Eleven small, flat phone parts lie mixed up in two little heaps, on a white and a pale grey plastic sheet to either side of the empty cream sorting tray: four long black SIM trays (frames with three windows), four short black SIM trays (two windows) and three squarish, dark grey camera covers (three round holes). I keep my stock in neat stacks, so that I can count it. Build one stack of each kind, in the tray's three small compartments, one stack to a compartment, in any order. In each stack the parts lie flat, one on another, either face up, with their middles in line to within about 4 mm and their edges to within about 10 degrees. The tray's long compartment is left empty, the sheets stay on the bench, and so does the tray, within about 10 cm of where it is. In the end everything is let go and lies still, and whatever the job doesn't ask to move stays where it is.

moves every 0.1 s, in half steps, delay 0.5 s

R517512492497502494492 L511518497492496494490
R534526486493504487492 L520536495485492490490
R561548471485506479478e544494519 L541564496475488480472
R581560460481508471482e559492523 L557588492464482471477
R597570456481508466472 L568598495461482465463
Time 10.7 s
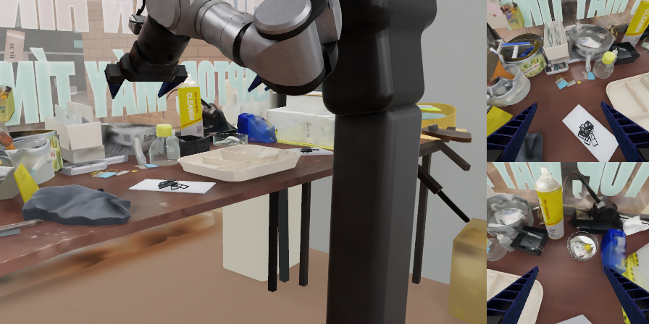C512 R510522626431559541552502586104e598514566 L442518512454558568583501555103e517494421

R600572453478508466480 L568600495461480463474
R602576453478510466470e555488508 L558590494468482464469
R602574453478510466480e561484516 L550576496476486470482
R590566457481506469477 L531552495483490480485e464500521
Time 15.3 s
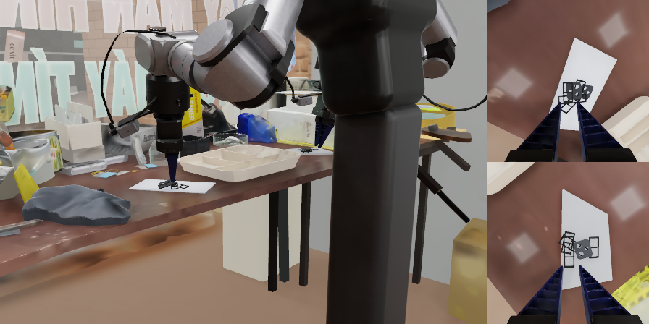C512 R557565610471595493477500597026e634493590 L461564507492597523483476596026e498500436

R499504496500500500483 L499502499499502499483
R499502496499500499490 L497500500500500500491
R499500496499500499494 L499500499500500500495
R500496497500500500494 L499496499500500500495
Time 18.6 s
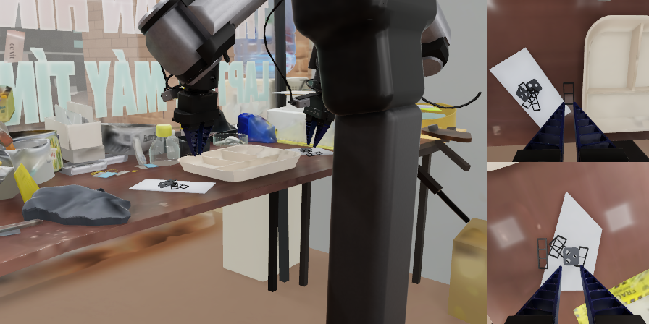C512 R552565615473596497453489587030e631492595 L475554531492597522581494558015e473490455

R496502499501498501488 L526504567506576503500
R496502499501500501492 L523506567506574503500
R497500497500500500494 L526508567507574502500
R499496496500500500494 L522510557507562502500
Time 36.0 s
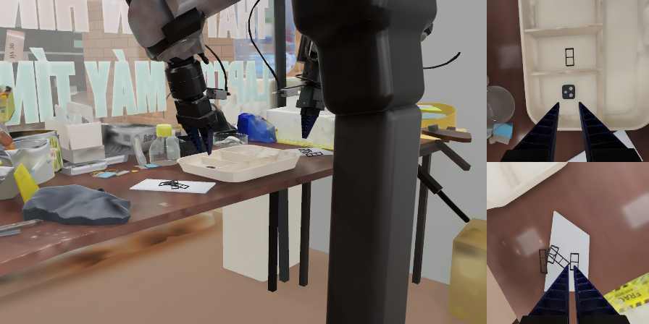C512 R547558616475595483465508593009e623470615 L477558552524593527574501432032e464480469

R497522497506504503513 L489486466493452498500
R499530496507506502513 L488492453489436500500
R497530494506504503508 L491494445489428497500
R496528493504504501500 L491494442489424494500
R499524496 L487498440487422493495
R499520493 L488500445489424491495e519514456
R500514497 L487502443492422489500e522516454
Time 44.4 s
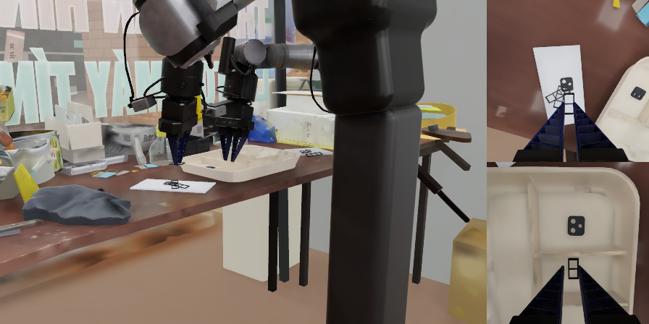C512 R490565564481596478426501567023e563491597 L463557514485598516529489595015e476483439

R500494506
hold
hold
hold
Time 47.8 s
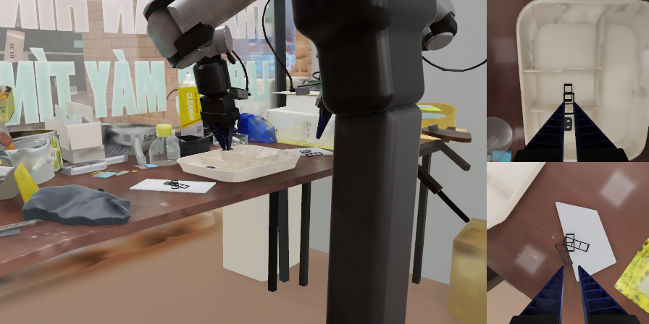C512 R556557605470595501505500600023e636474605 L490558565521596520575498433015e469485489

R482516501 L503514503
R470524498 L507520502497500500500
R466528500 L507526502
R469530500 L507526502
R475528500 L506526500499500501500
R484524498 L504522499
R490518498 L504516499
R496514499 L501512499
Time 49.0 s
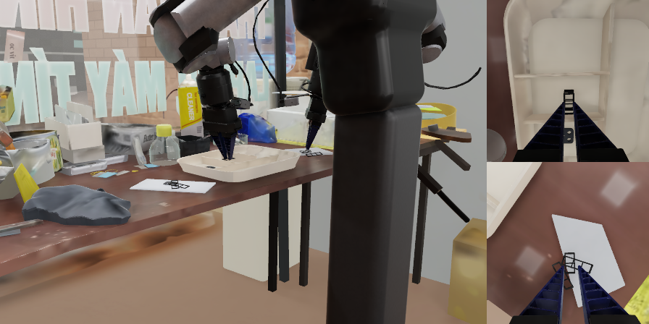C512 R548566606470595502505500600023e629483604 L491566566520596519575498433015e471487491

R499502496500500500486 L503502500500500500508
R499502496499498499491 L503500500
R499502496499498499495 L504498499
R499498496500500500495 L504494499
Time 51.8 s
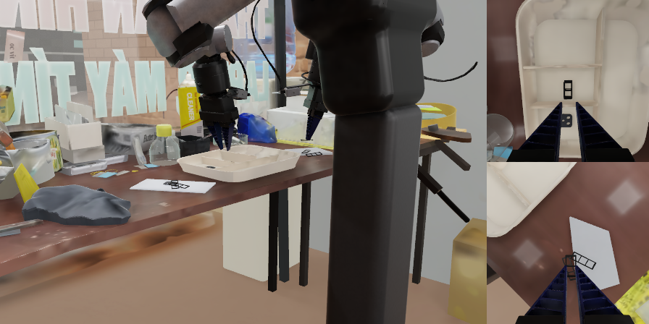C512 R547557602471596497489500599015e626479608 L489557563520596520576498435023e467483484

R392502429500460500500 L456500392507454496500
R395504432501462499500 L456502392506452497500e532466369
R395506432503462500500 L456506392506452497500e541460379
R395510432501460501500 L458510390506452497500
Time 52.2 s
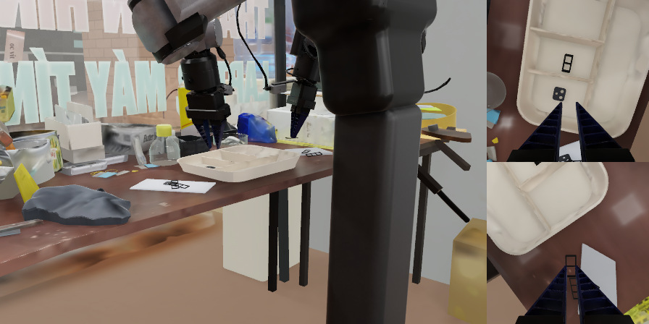C512 R531554591472596491467499595015e610486610 L481554547516595527591497458023e466480466

R410514442500466500500 L462514403504458499500
R426516452501474499500 L470516420504466499500
R452518468501482499500 L481516446501478499500
R471516476500488500500 L488518462500486500500
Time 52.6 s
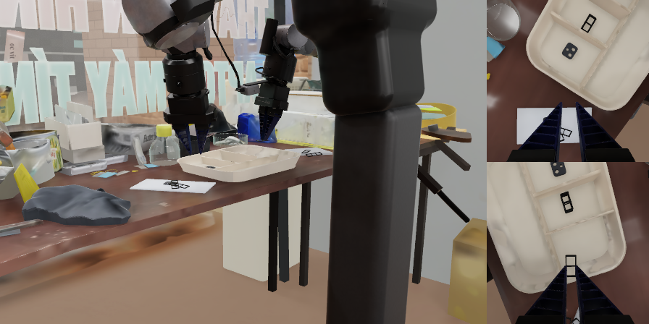C512 R506555576475595484439497579015e583490606 L469554522505593537600496496023e471472438

R489512491 L493510484501494499500
R496504493 L499506490
hold
R501500496
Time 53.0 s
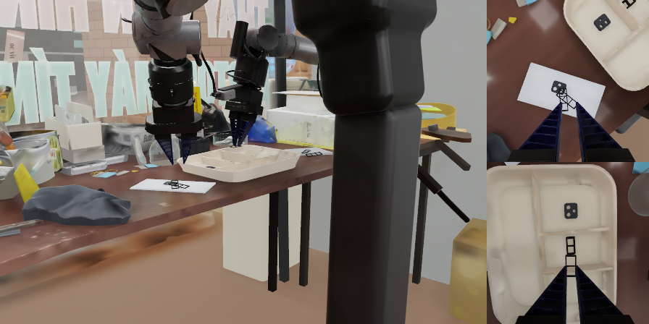C512 R492557568478595480426497567015e568490601 L464557509498592540598495517023e476464426

R501500496
R501500496e500508492
R501500496e500508492
R501500496
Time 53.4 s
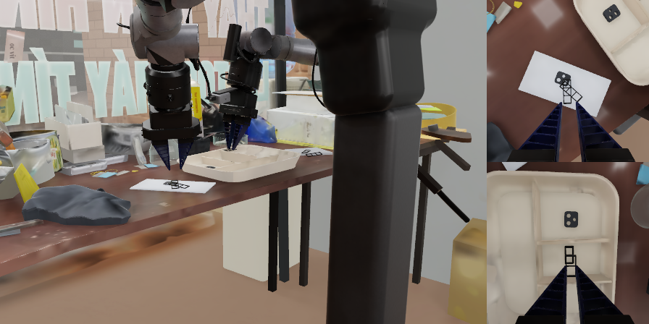C512 R491558567478595480425497566015e566490599 L463558507498592540598494519023e477463424

hold
hold
hold
R499508499 L500508503
R497512497499500499500 L498516507
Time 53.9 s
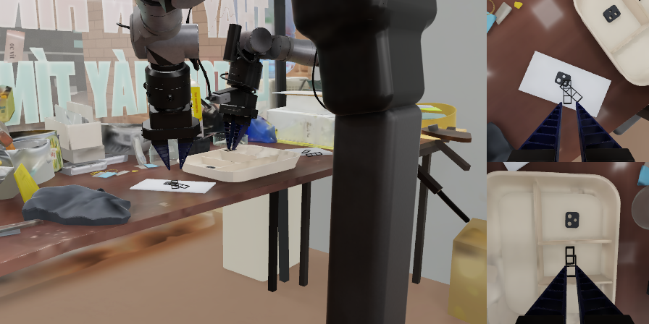C512 R492558567478596480425497566015e566491599 L463558507498592540598494519023e477463424

R497520494497502497500 L500524508
R497524494 L498528510
R499526496499500496500 L500530508
R500526497 L500528508
R499520499 L501524504
R499514499 L501518504
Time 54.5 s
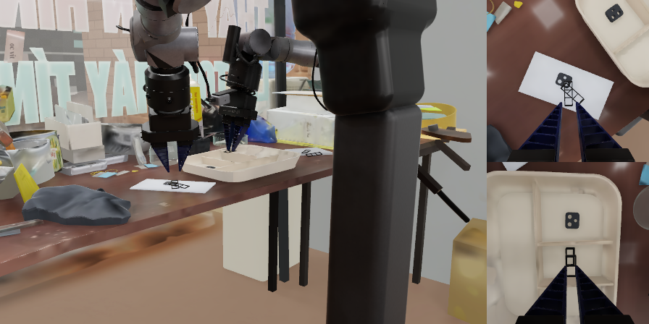C512 R491561566479595479426498567015e565492598 L462561508498592540598495519023e477466425

R500512500 L503512503
R501510499 L503510503
R501506499 L503506500
R501504499 L503504503
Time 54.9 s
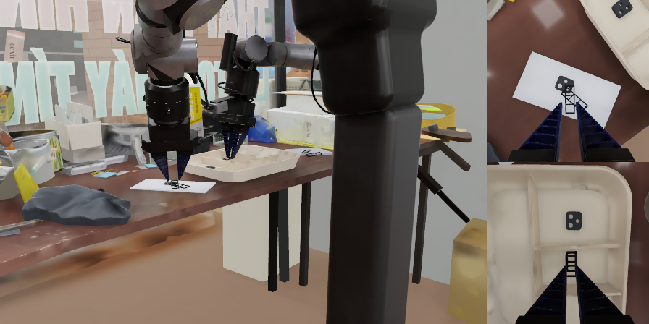C512 R491565565480596478425500567015e564492596 L462566509498592540598495519023e478471427

R500502500500500500514 L503502503500500500486
R500502500500500500508 L504502501500500500486
L503502500500500500492
L504502501500500500495
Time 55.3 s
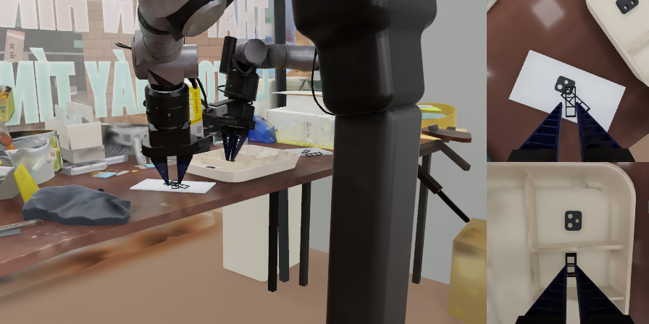C512 R491566566480596479426500567015e564493596 L462568510498592539598495519023e478472427

R500496500 L504496501500500500495
R500492500 L504490499499500499495
R501482501 L504478499499502499504
R501474504 L501468501499506501500
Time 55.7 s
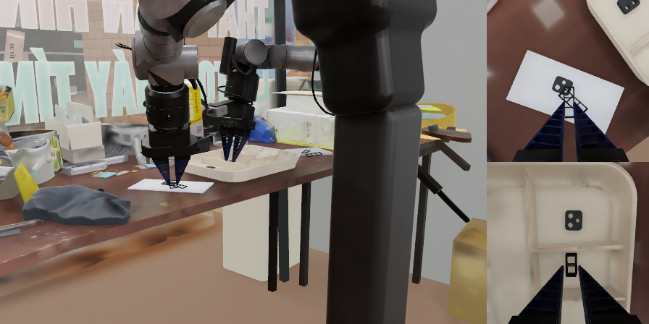C512 R491566566480596479426500567023e565493596 L462568510497592540598495519015e478473427

R501466513 L507458504496512504500
R505462517e504482524 L513456504493518504500
R507470516 L511464506496518504500
R505478514 L506474506497514503500
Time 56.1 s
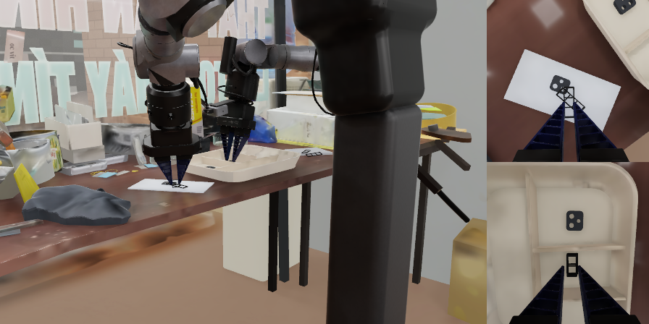C512 R491566565481596478425500566023e565492596 L463566509498592539598494518015e478471427

R503488509 L503486503499506501500
R498494507 L497494503
R499496504
R499496504
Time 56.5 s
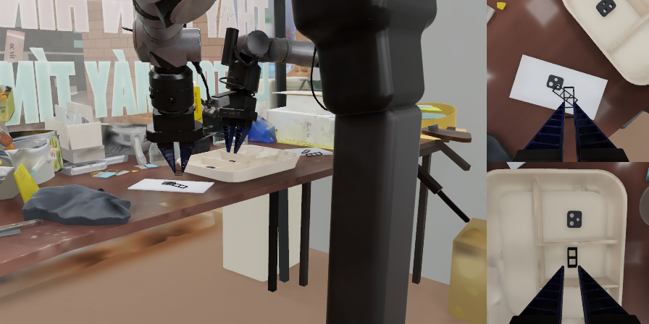C512 R492559567480596478425500567023e565491598 L466559510500594535600496508015e475467428

R499498504
hold
hold
hold
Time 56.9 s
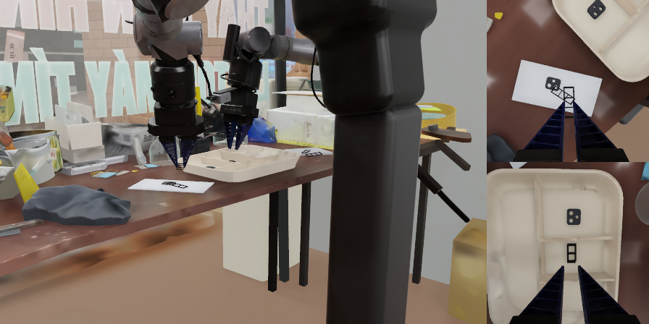C512 R493558568481596478425500567023e566490600 L466557510501594535600497505015e474466428

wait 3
R510492507500514500500
R520486514500528500500
R539488523500548500500
R552490530499566501500
R562494535499574501500 L511492520500506500500
R565494535499578501500 L522486537500512500500
R565496535500580500500 L541484574500524500500
R566496536500580500500 L554488596499530499500
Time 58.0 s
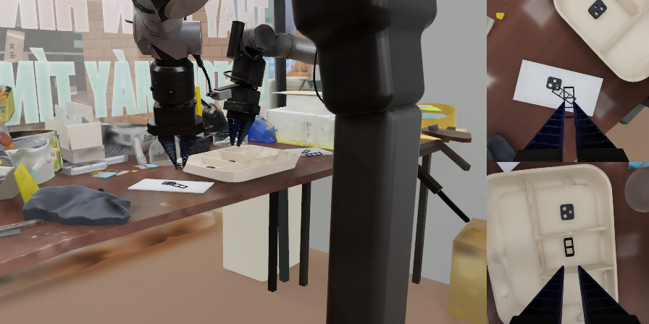C512 R496556571476596484442500581023e571491601 L466557510501594535600497505015e474466429

R566498536499580501500e551510498 L563490614501534499500
R566500536499580501500e547506499 L561496614500536500500
R566500539500578500500 L565498615497538500500
R566502536499580499500 L562500615497536500500
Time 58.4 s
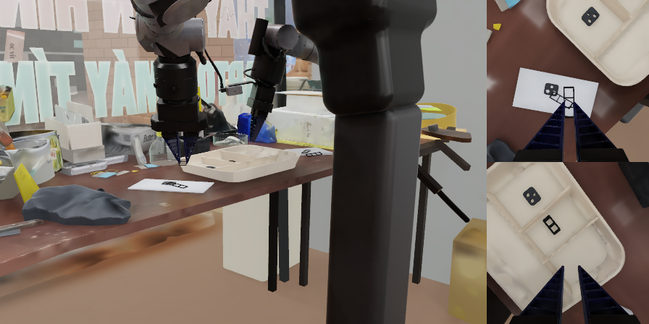C512 R510554581471596502504499600023e585496602 L471555519505594533600497494015e472472437

R565502538499582499500 L562502615499536501500e509540633
R563504533499582501500e527494507 L559504613499536501500e521530633
R565504535499580501500e526464541 L562506613499536499500
R566504542501578499500 L561510611497534500500
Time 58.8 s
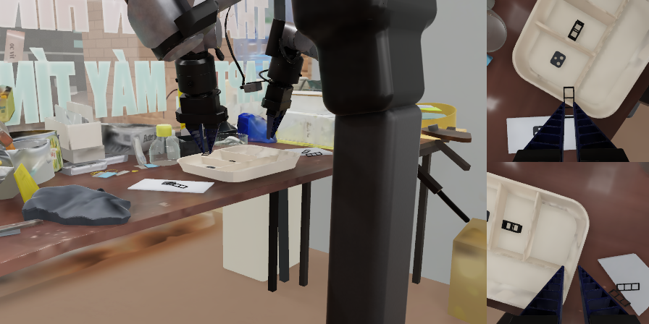C512 R522554589475595516554500584023e594499600 L483554540512594531596497472015e469483456

R562504540501578499500 L552512594497528503500
R565508538501580499500e524466530 L543514578499524501500
R555510536501568499500 L526516553497516500500
R545512529500554500500 L518514533497510500500
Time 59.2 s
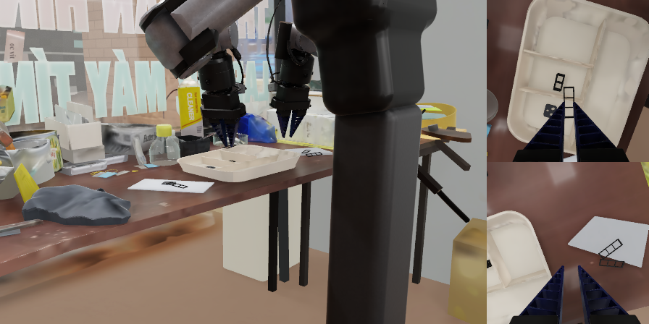C512 R536554597489596527593500536023e600498600 L495555563520594526585497448015e471489482

R534512517499538499500 L508510514
R525512512500524497500e510478516 L506504503
R511508503500512500500e503480517
R504504501
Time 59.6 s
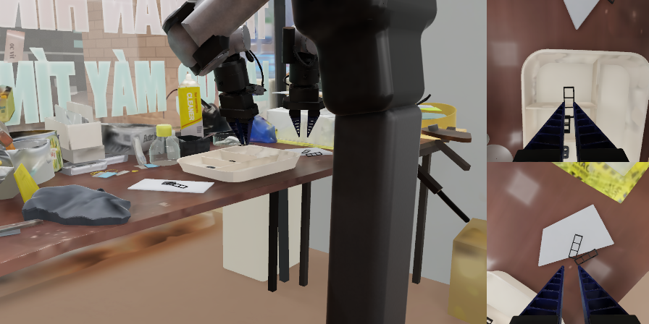C512 R549556606506595530597501477023e605492607 L504558580524595521575496434015e477488502

hold
hold
hold
hold
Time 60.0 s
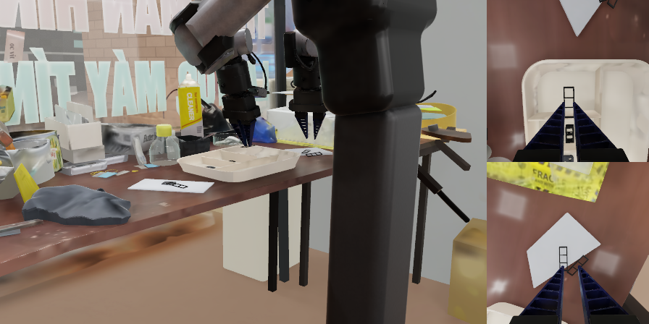C512 R553557608511595528592500461023e607490608 L505558581524595521574496433015e479488505

hold
L503506503
L503514503
L503524503
L501530501
L504532499
L501530499
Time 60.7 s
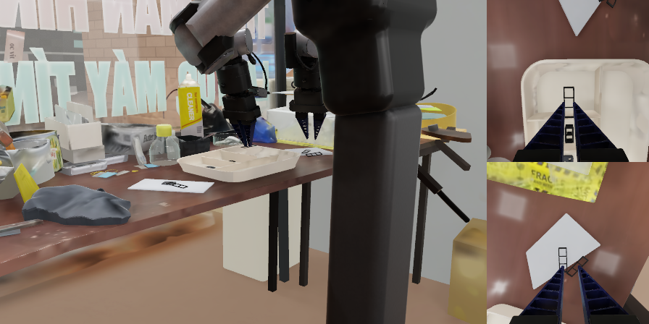C512 R553558608511595528592501462023e608490608 L506559582524595521573496432015e480488505

L501526499
L499522499
L499516499e497494503
L497512497e494492503
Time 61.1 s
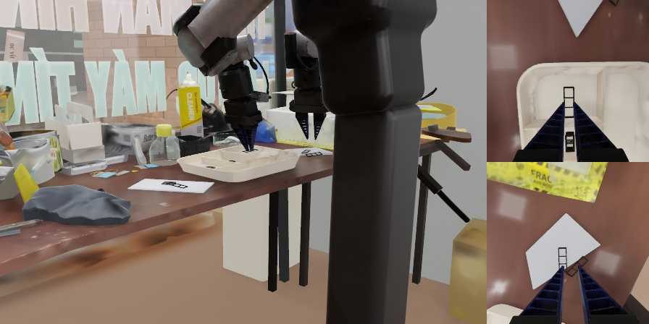C512 R553558607511595528592501462023e608490608 L506563582524595521573496432015e481489506

L493506498
L494504497
L496502499499498501514
L496502499499498501508
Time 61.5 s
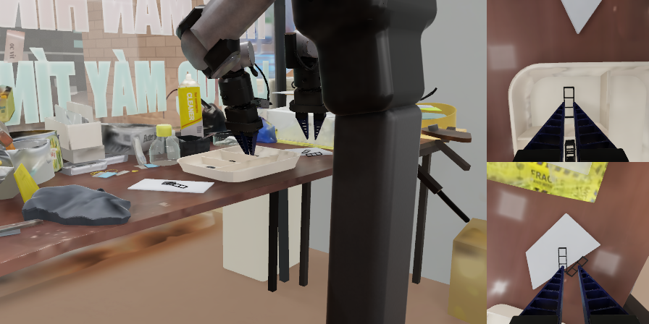C512 R553558607511595528592501462023e608490608 L508567582525595521573496432015e482490506

hold
L496500499
L497496500
L499492501
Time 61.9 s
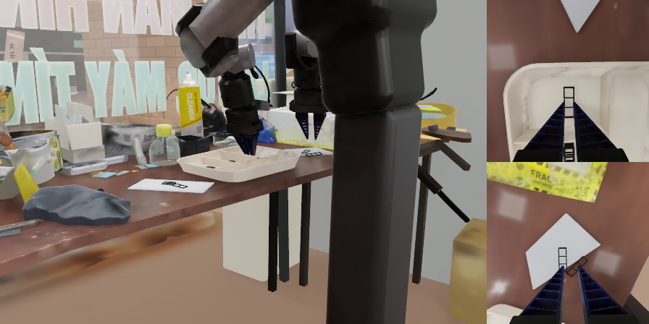C512 R553558607511595528592501462023e608490608 L507568582524595520574496432021e482489506

L497478500e484484498
L496468499e480480497
L490462493
L490460490
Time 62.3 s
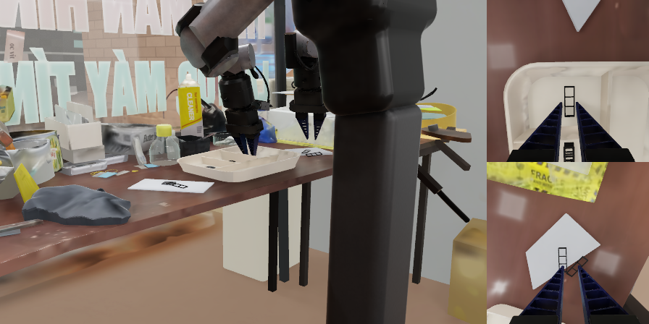C512 R553558607511595528592501462023e608490608 L507568582523595520574496433023e481488507

L489466494
L492474497
L497486497
L499494501
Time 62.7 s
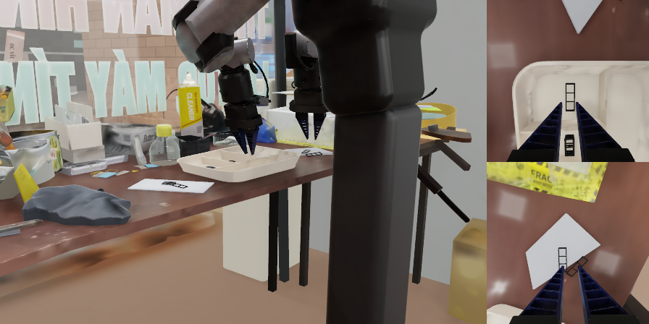C512 R553558607511595528592501462023e608490608 L506563581523595520574496433023e479486506

hold
hold
R496506501 L489490483501488499500
R491514503 L479482464501474499500
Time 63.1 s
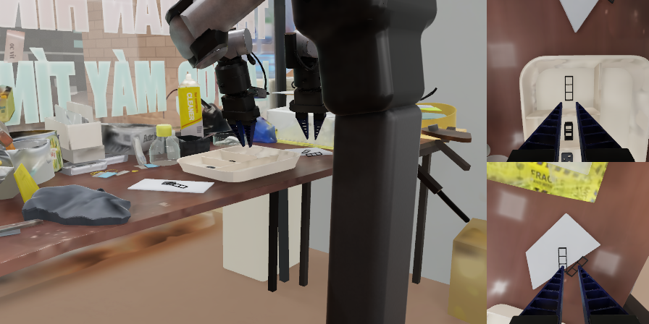C512 R553558607511595528592501462023e608490608 L504558580523595520574496433023e476485504

R486524503e483488514 L464484432503454500500
R480528503e477484517 L457486410503440500500
R486526508 L448492392501430499500
R490526504 L449492390504428499500
R492522500 L448496386503426500500
